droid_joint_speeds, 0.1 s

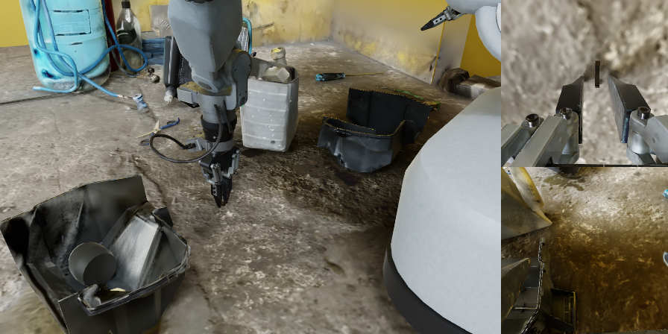R joints -129 58 68 112 39 -7 -25, 260 -460 287, 79 13 -61, 15 -99 -2, 101. L joints 13 -60 71 -67 -127 27 -43, 401 165 12, -1 0 -100, 4 -100 0, 20. Camera -142 735 527, 55 -68 -48, -77 -64 0

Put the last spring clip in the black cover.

[0.00, 0.00, 0.00, 0.00, 0.00, 0.00, 0.00, 0.00, -0.01, -0.01, 0.00, 0.02, 0.00, -0.01, 0.01, 1.00]
